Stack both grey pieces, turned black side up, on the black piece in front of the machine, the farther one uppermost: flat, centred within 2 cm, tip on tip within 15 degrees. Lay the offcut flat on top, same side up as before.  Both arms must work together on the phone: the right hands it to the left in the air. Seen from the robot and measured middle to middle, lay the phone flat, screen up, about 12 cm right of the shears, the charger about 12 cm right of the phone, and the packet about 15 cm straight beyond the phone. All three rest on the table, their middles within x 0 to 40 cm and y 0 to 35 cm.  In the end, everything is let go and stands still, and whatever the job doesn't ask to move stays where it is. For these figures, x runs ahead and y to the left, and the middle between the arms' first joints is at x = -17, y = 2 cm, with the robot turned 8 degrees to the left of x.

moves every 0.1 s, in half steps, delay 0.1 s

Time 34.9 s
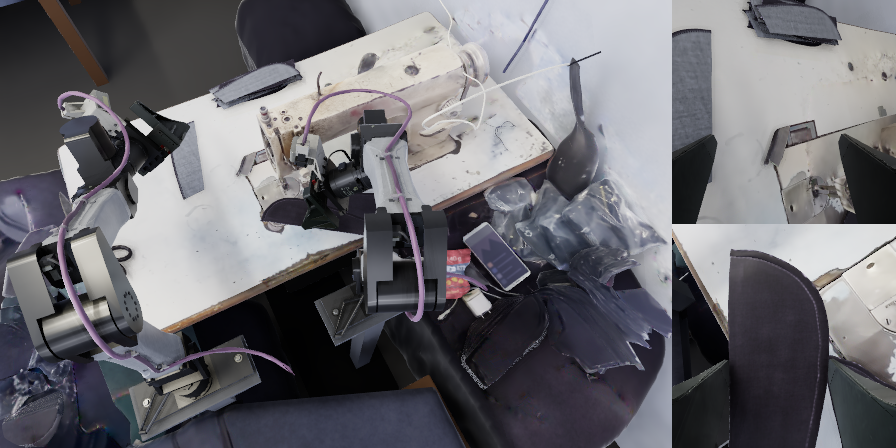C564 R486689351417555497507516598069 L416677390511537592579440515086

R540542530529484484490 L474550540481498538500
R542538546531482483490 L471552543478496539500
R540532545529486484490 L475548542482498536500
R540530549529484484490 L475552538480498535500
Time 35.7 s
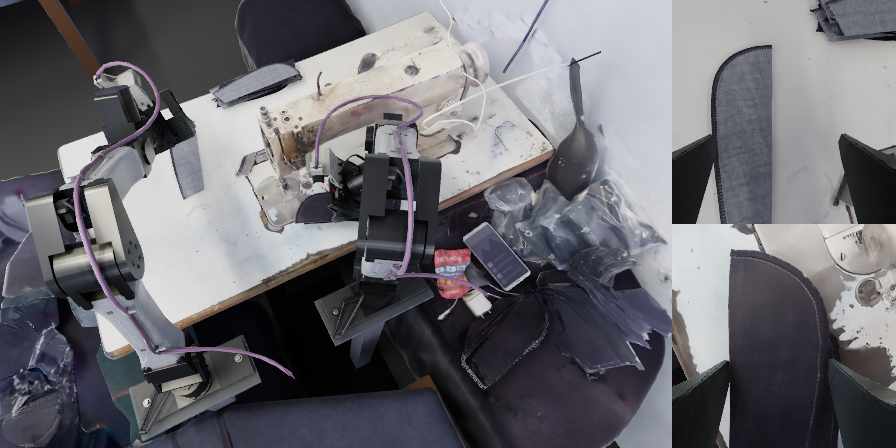C564 R498704364428569500493493599069 L411691403494556583593472525086

R513532523511494498490 L476554528478498535500
R507520504 L480552516482500530500
R502510494 L482546509486500523500
R502504494 L487544506487502519500
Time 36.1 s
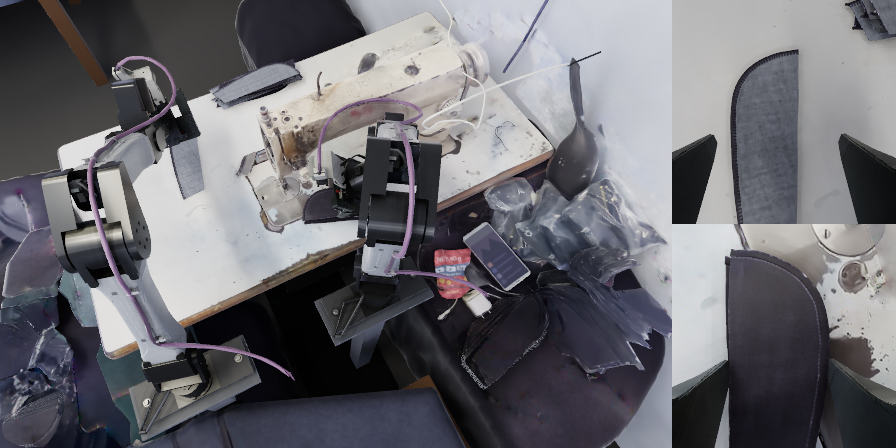C564 R499708367429571502490488599069 L408698407486561578595487528086

R502502494 L492542504487502515500
R502502494 L496536505489502513500
R499502496 L499532504490502511500
R497502495 L499534502490502509500
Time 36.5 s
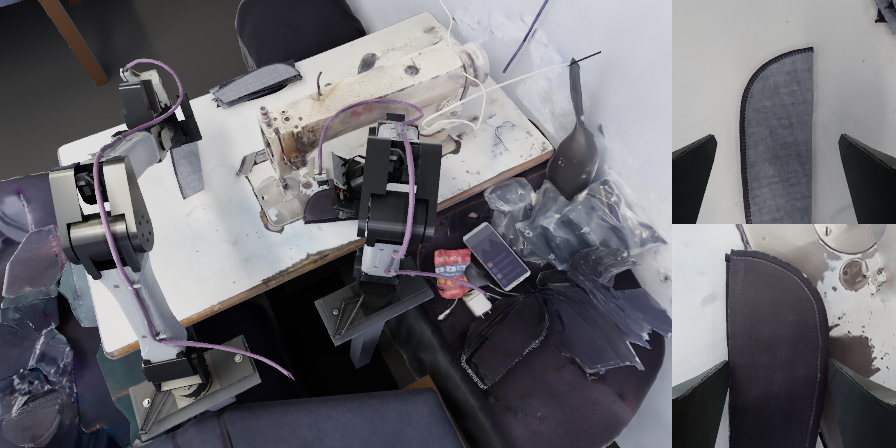C564 R500708367429571502490487599069 L407702408482563575596494528086

R497500495 L497534501490502509500
L497534501490502509500
R496498499 L499526502493502508500
R496496501 L501520503494504506500
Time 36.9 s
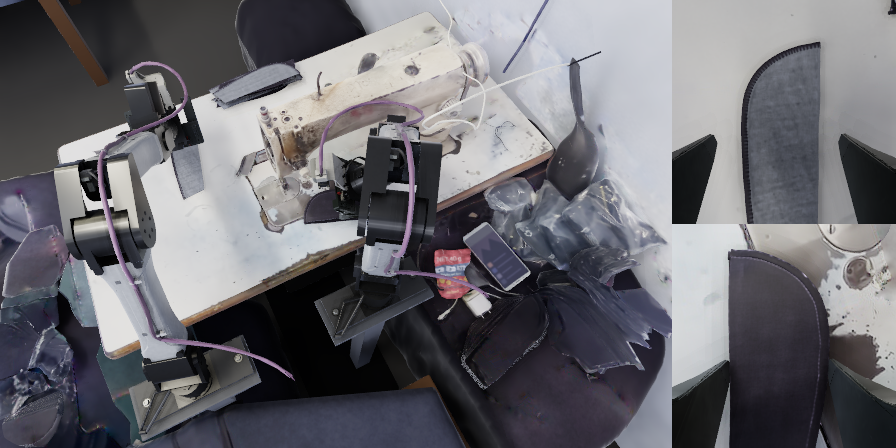C564 R500709367429571502490488599069 L407705408480565574596497528086

R497498501 L501516503494504504500
R497498501 L501516503495502503500
L503518499495502503500
L503520497495502503500
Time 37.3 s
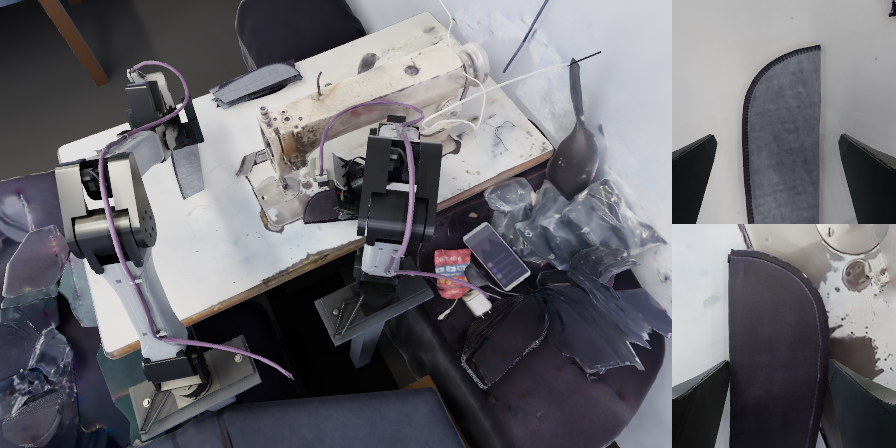C564 R500708367429570502490487599069 L406705409480565574596498528086

L503516497495502503500
L501510498
L501506498
hold
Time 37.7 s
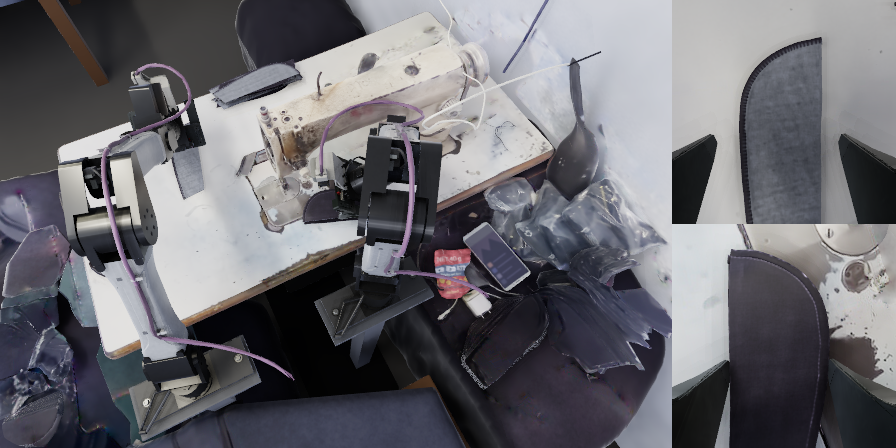C564 R500708367428570502490487599069 L407707409480566573596499527086

hold
hold
R500500500500500500514
R500500500500500500510
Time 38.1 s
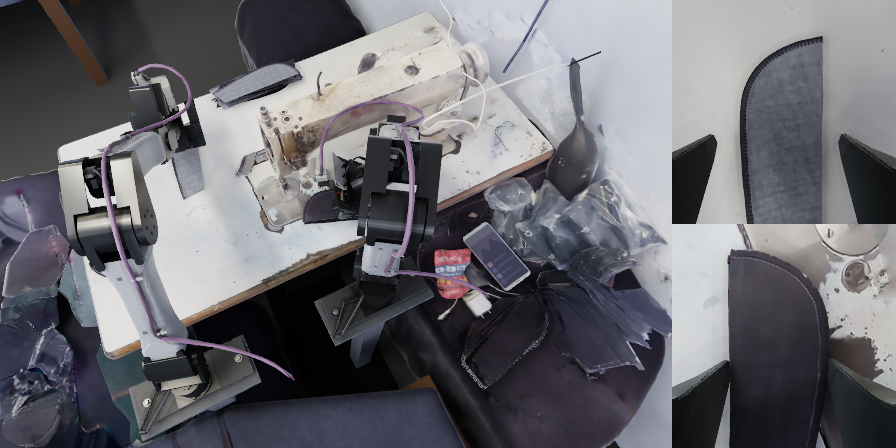C564 R500708367428570502490487599070 L407707408480566572596500527086

R500500500500500500508
hold
hold
hold
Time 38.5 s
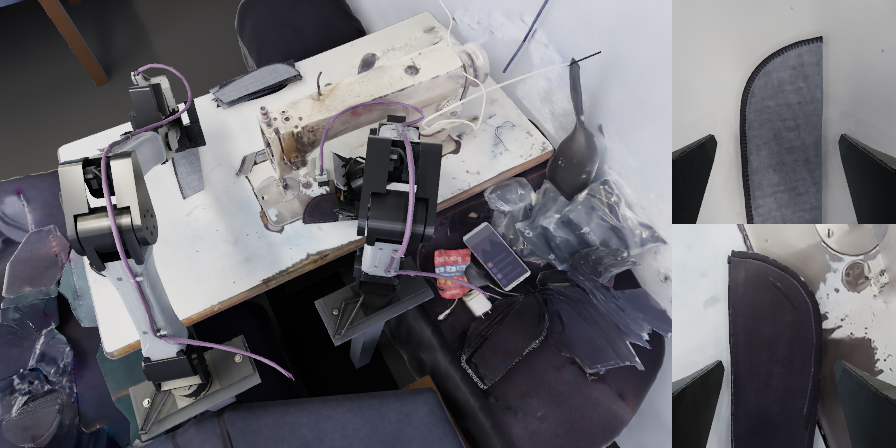C564 R500708367428570502490487599079 L407707408480566572596500527086

R496476492 L500512506
R492450487498500499500 L501524511
R485436470492502499500 L499534508
R481430468489506501500 L500536506
R477436456485506501500 L499532504
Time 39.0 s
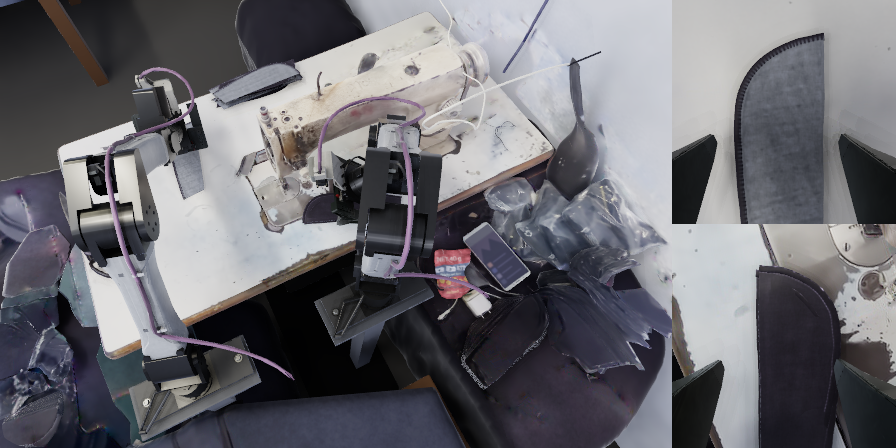C564 R498702360428569496491496600079 L407711410480566572596500527086

R472438452480508502500 L501526498
R468436451480508502500 L501522492
R466436451478508501500 L501516492
R476452471485508501500 L501514490
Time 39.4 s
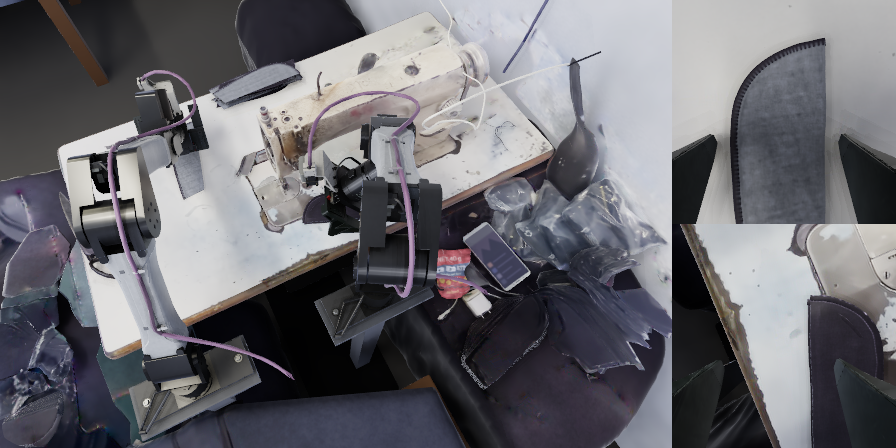C564 R493694349427567488493510599079 L407712411480565573596500527086

R468450475483508501508 L501514490
R458444469476506502508 L501514490
R451436464473506504505 L501516490
R467452478482508502500 L501512492
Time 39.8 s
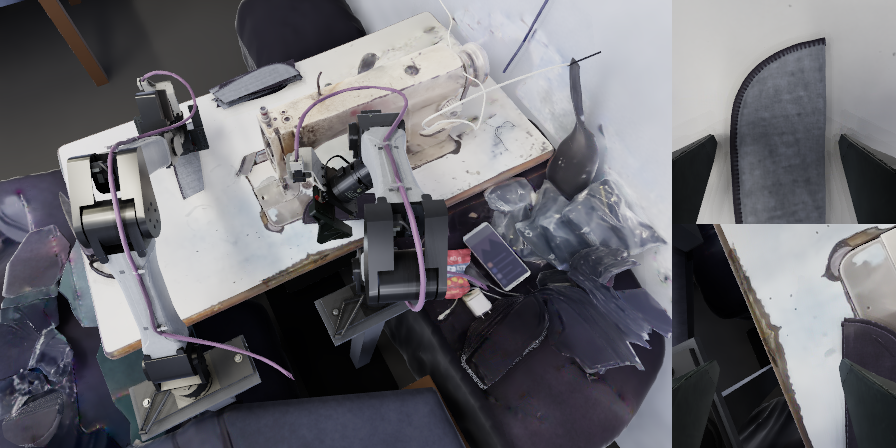C564 R488687343427565480494522597086 L407713411480565573596500527086

R482468492491508501500 L501512492
R490480499497506501500 L501512490
R493482502 L501512490
R493482502 L501512490496500499494
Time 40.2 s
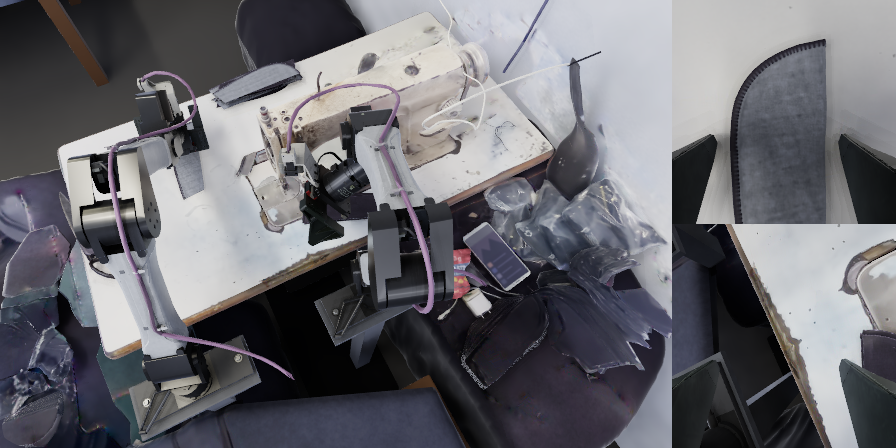C564 R486686342426564479498528596086 L406713411480564574596500527086

R495482503 L501512490496500499494
R495486503 L501512490496500499488
R497492501 L501512490494500498488
L501512490494500498488
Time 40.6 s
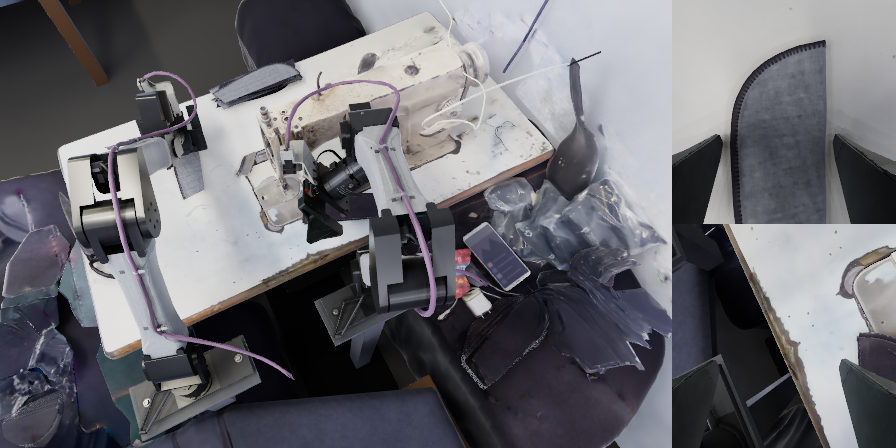C564 R486684342425564480497526596086 L406713411480564574596500527072

L501510490494500498488
L501510490494500498488
L501510492496500499488
L500508494496500499494
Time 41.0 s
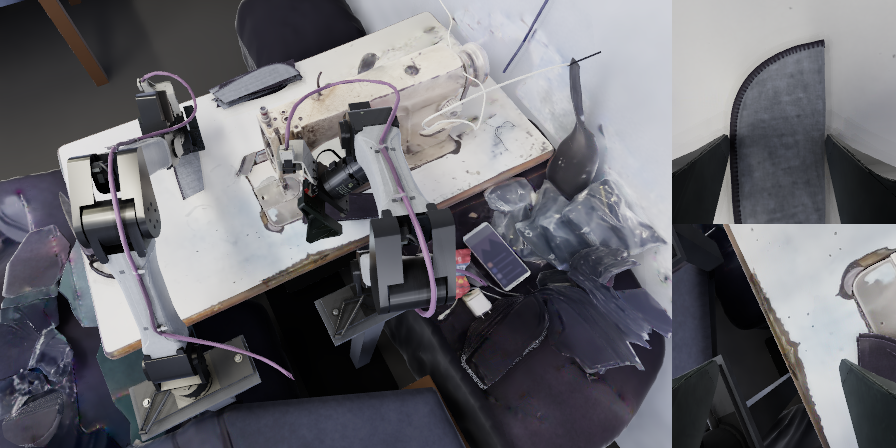C564 R486683342425564481497526596086 L406713411480564574596500527067

L501510492496500499494
L501480490497498497494
L501450490499496496504
L499448496
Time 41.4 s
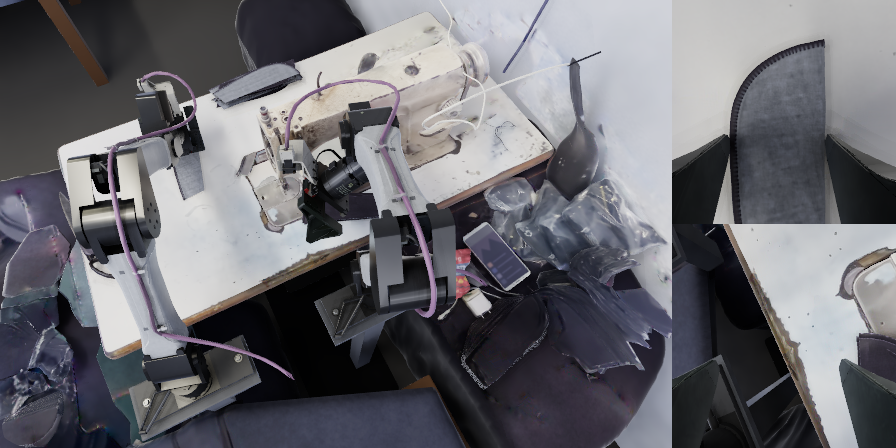C564 R486683342425564481497526596086 L407713409480567571596500527067

L499424497521490488500
L500400494535484478500
L505382485544480469500
L502366488552478465500
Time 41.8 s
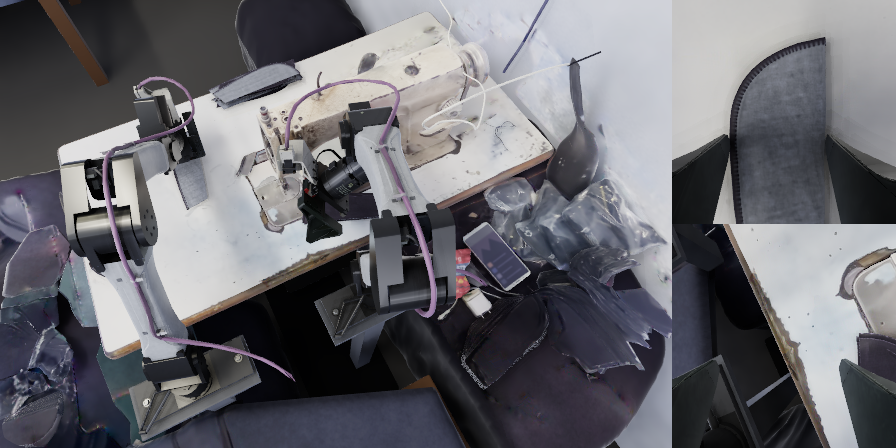C564 R486683342425564481497526596086 L408710403481566572594492533067

L503364484555478462500
L507370479553480461500
L509378473551482460500
L508378471551482460500
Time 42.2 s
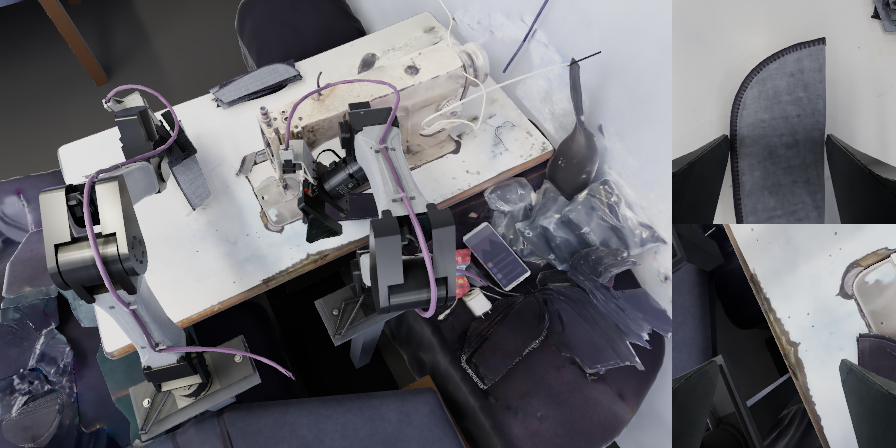C564 R486683342425564481497526596086 L409698396481553583586469540067

R482468498491502501500 L508378469552484458500
R463436496482504502500 L507376467552484458500
R452420499475506504500 L506384468549486462500
R450424498467510504500 L506390470548486463500
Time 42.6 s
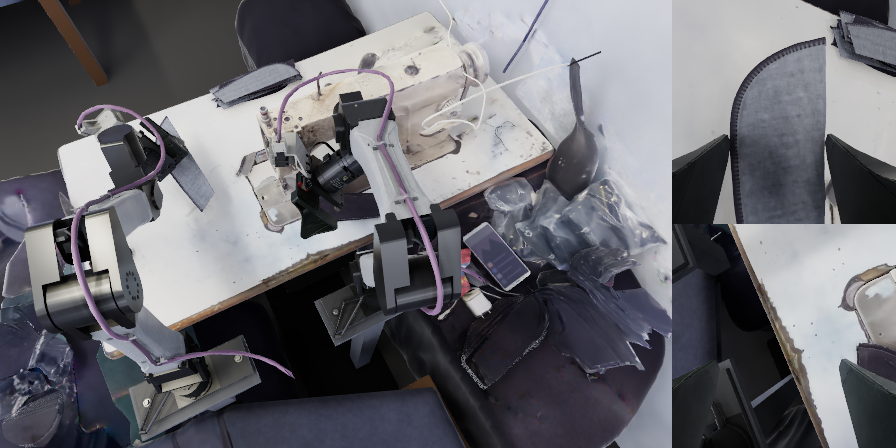C564 R481674342425562478495528596086 L409688388480540590574446540067

R459444497468512502500 L504402480542490470500
R456444498466512501500 L501406477541492472500
R454442499464512501500 L501404473543492472500
R457448502468510500500 L500408475540492475500
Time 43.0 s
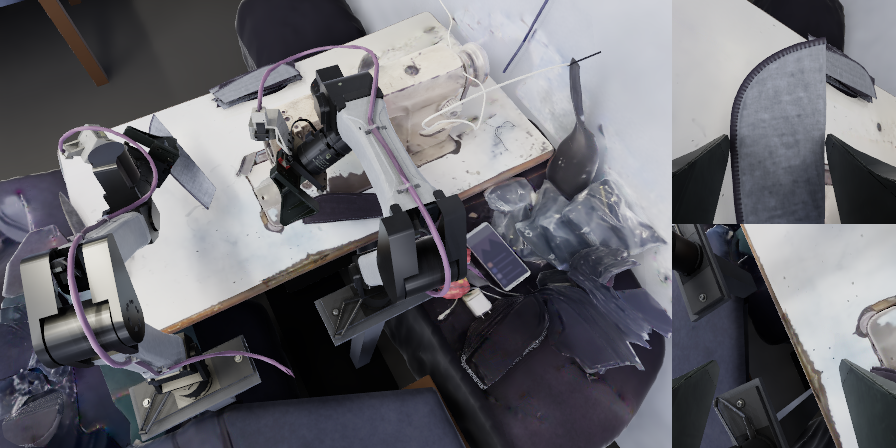C564 R474664342423558472497540592086 L410681382479529593562430536067

R454448504466512499500 L501406473540494475500
R447444507465510499500 L500404468542494474500
R451452507466510499500 L499408470542494476500
R447454512465510499500 L500408468542496476500
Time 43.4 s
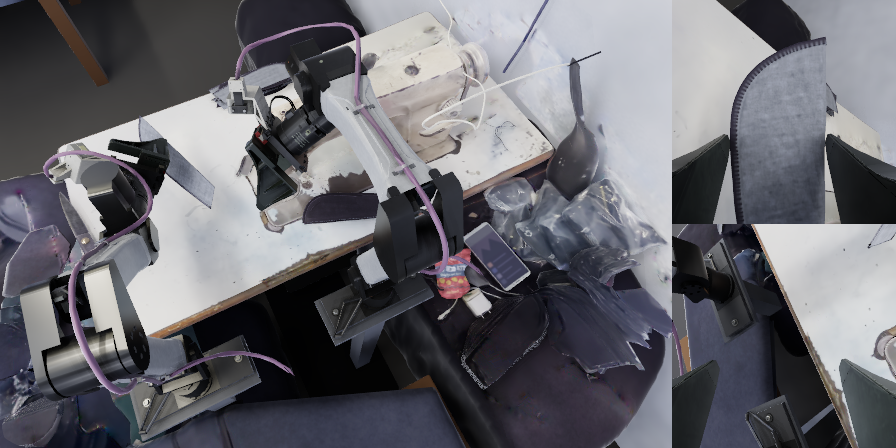C564 R466654343422553467499551586086 L409674376476518595550418528067

R444452515463510498500 L499408464542496474500
R447458518466508499500 L501414466539498477500
R444462523465508499500 L501408466542498476500
R439460530464508501500 L502408463544498475500
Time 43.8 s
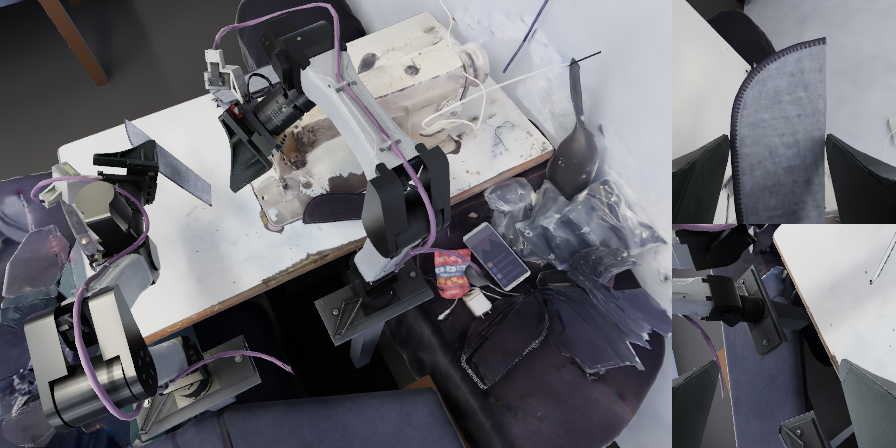C564 R458646345421548462501563577086 L409668370473508596538409518067

R444466530466508499500 L501412465541498478500
R444468536464508501500 L503410465542500476500
R441466543464508501500 L502408463542500474500
R449476540468506502500 L503414467539500479500
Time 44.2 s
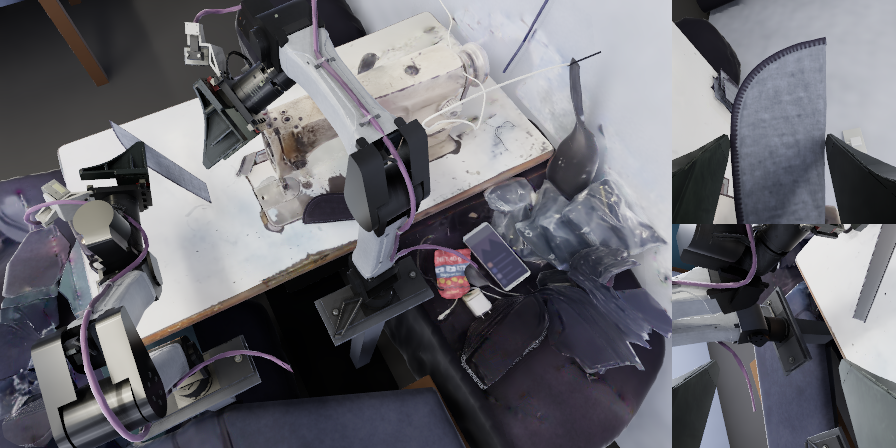C564 R448639351419540458502575567086 L408661365470496595526403504067

R449482544464506501500 L505410468542498476500
R449480552461508502500 L505406468545498473500
R457488545468506500500 L501414473539498477500
R461494542466506499500 L500414475539496477500
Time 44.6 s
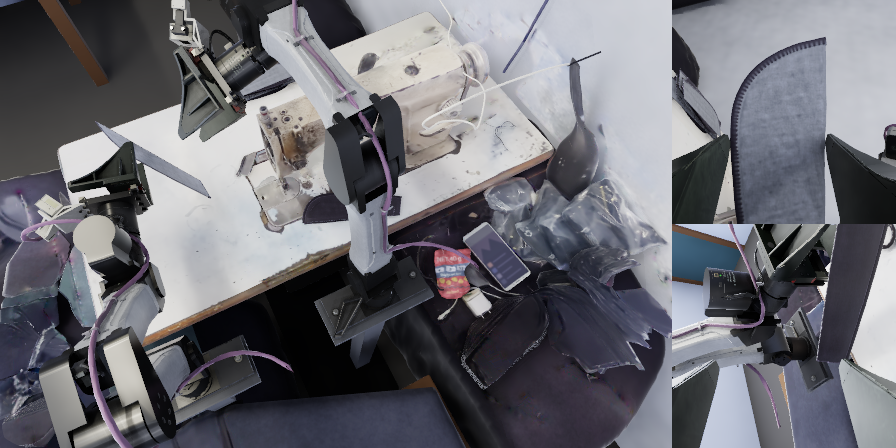C564 R441636358417533455503584554086 L409654360467487594513401490067

R463494542468504500500 L504418476537496479500
R463496542468504502500 L506416475539498479500
R472504533475504500500 L503426478532498486500
R478508516481504500500 L506432489527498488500
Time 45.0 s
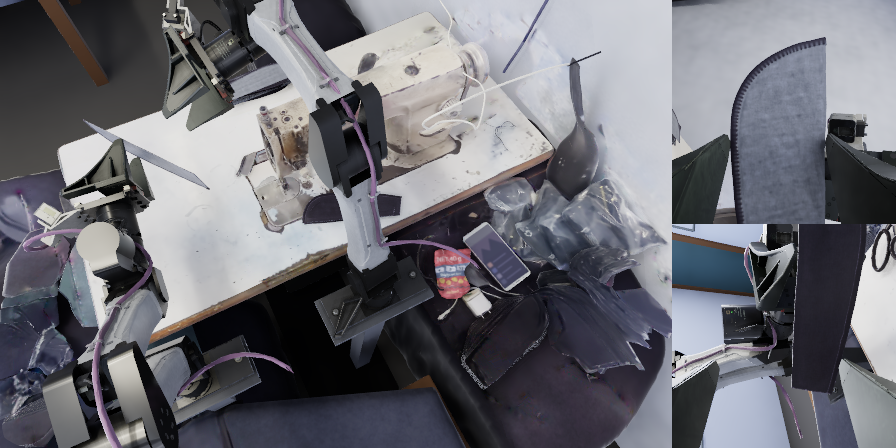C564 R436634364416526452504590542086 L409649358464480591503402480067

R479508506487502500500 L511434498526498492500
R483512494484500497500 L513432500525498494500
R489516490485500495500 L508432501523498495500
R491514490487502496500 L505432504522498497500
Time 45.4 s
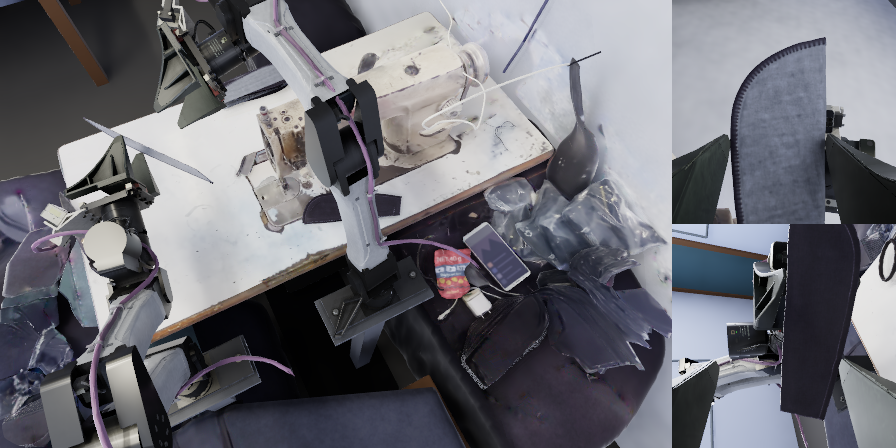C564 R432634364415523452502592540086 L412648359463479590498403476067

R492510491489502496500 L505428504524498498500
R494506485489502494500 L507422504526498498500
R496504486492500497500 L505416504525498500500
R499504489492500497500 L502420501525498500500
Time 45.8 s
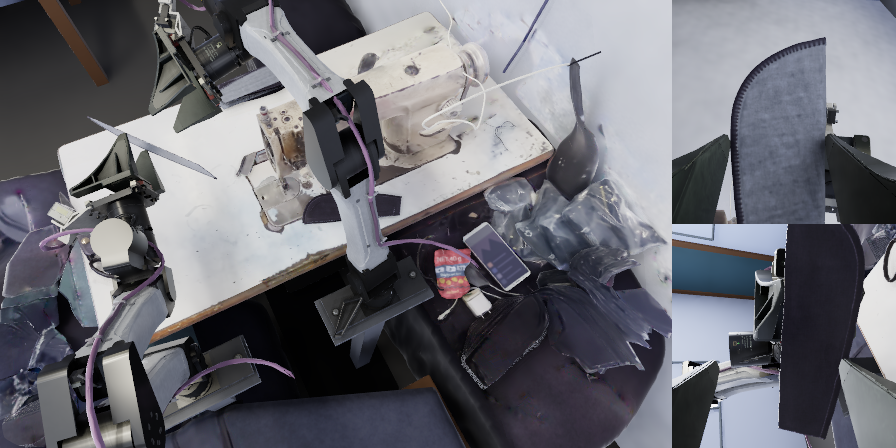C564 R430635364416522451503593537086 L413647360462478590495403475067

R503506492 L501426498523498501500
R504506495 L501430496520500503500
R504506495 L501430496520500503500
R504506495 L501428496522502503500
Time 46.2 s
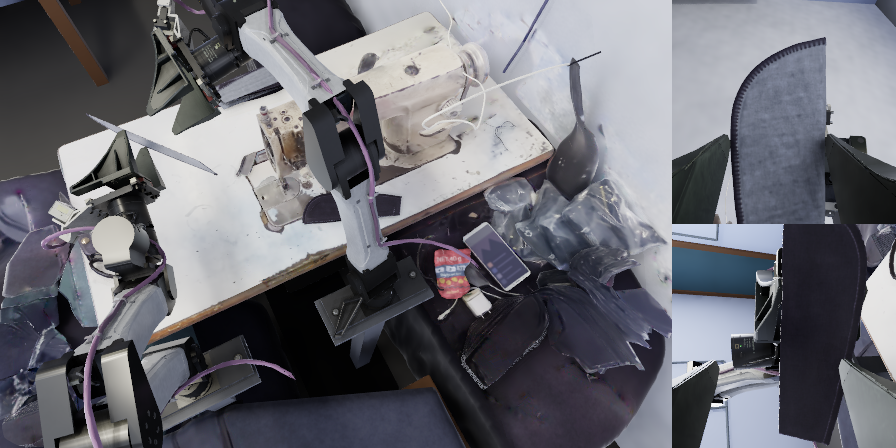C564 R430635363416522451504594535086 L413647361461478589495404474067

R501504496 L501430496522502503500
L502442494518500502500
L500466494510500501500
L502480494506500500500
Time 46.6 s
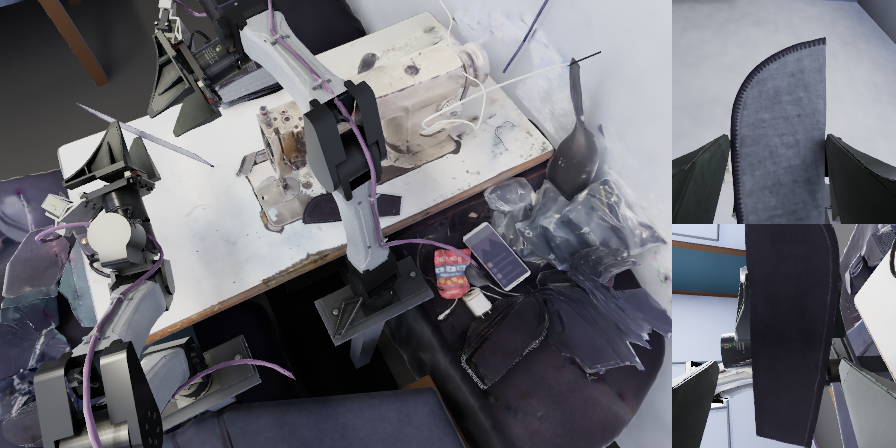C564 R430636363416522451504594534086 L413639361461471587496406467067

L501488496
L500496500
hold
hold
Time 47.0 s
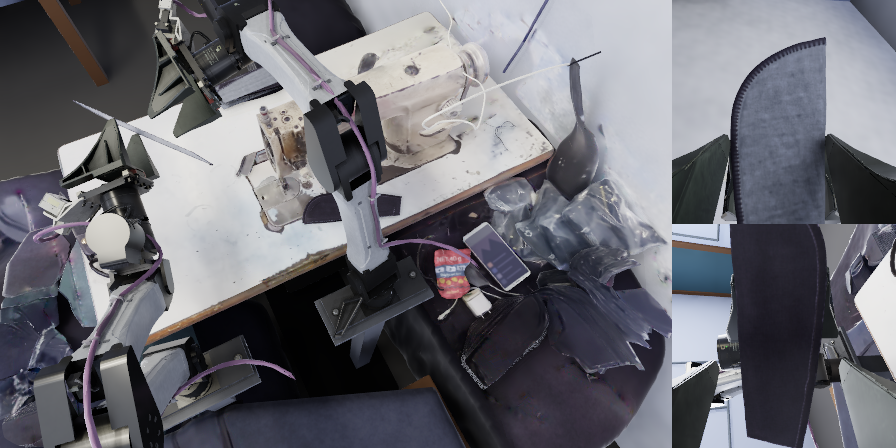C564 R430636363416522451504594534086 L413638360461470587496406465067

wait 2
R497500497503490497500
R494500494506482494500
R480510502516482503500
R475532511522488510500
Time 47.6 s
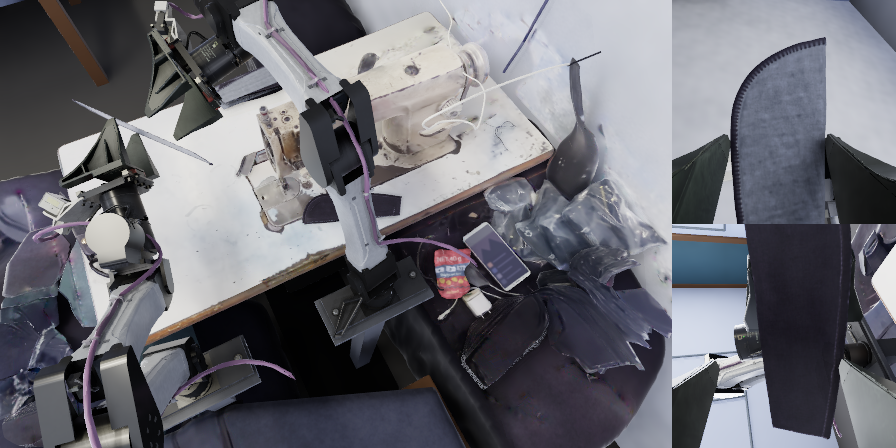C564 R431632359420523445506595531086 L413638360461469587496406465067

R482532504513496504500
R485528501506498500500
R492522491
R494512487
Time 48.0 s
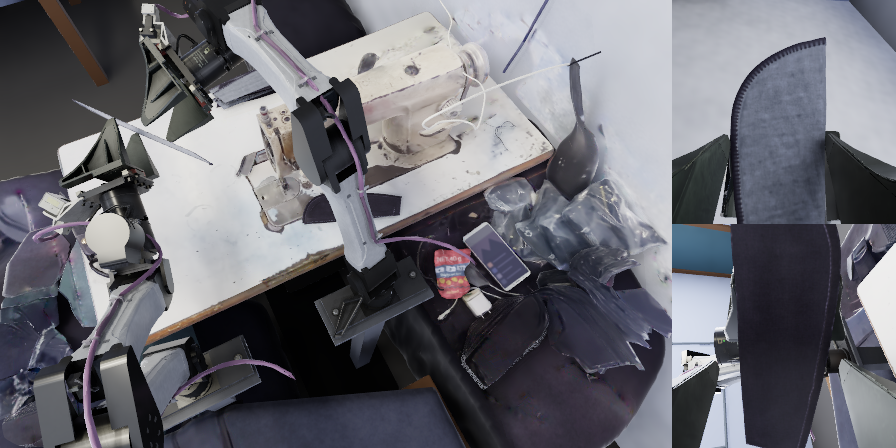C564 R428637359421523444501593536086 L413638360461469587496406465067

R496508486
R501506492500502494500
R501506498500504494500
R501508504502504494500
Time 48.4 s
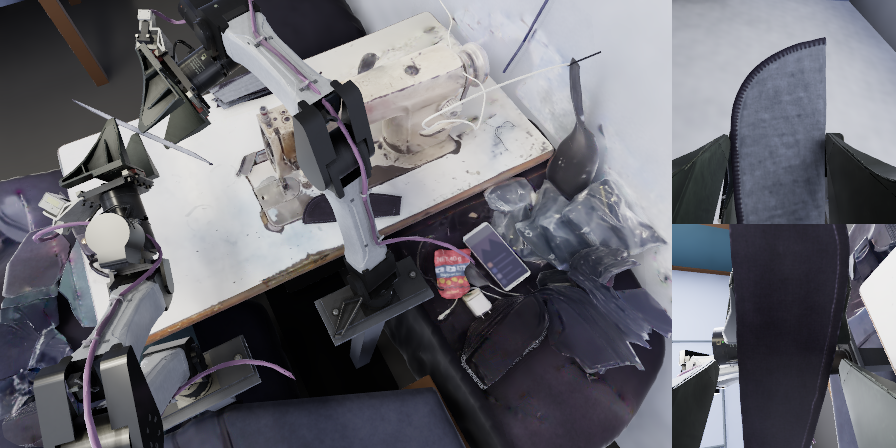C564 R427637357421522443500593537086 L413638360461469587496406465067

R501508504500504494500
R501508504502502494500
R501508504502502494500
R501506504
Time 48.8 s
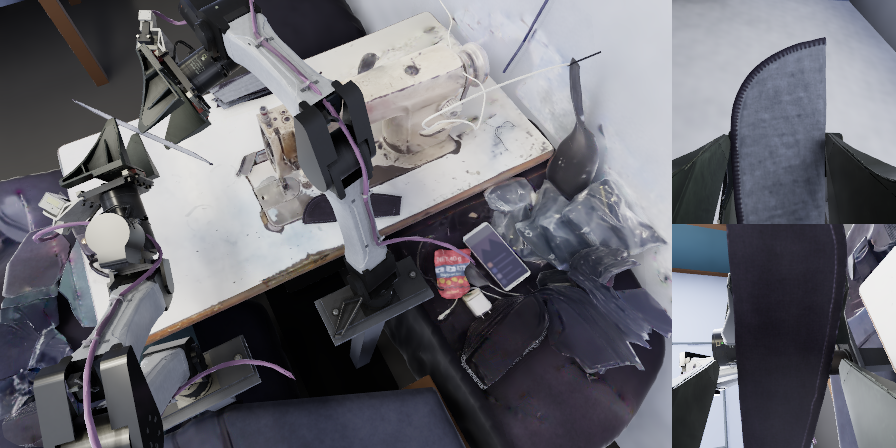C564 R427637357421524444502593536086 L413638360461469587496406465067

R501504504
R499502504
hold
hold
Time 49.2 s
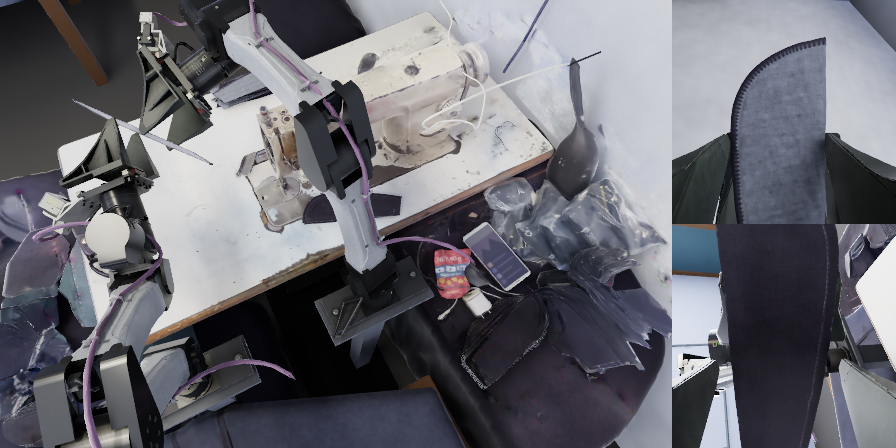C564 R428638357421525444504593536086 L413638360461469587496406465067

hold
hold
hold
hold
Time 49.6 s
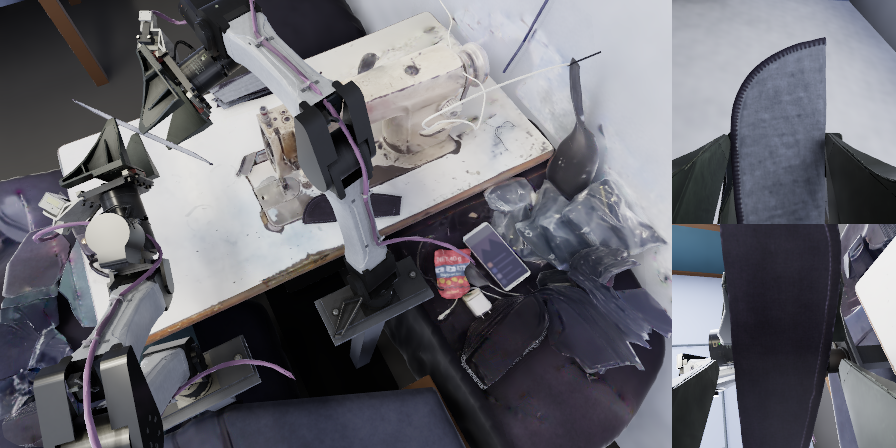C564 R427637357421525445503593537086 L413638360461469587496406465067

hold
R499504502
R499504502
R499504502
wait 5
R500500500498500499460
R500500500500500500460
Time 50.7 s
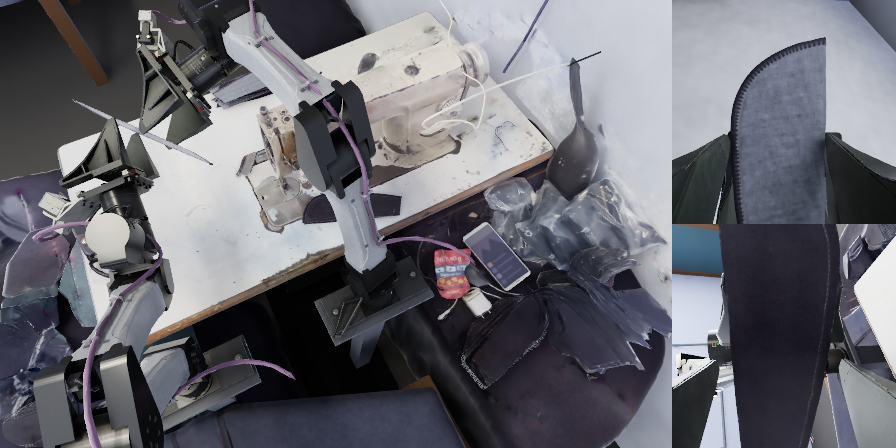C564 R427637357421525444503593537069 L413638360461469587496406465067

R500500500500500500471
R500498500499500502477
R500500500499500502477
R500500500499500502477
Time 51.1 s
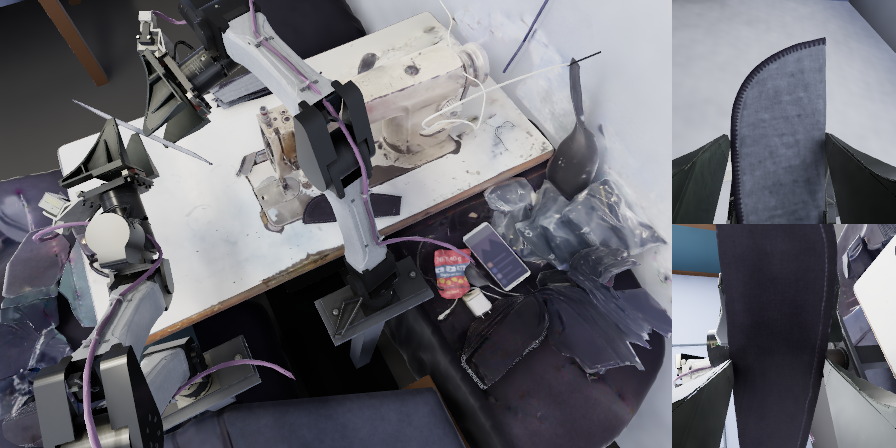C564 R427638357421525445503593537063 L413638360461469587496406465067

hold
hold
hold
hold
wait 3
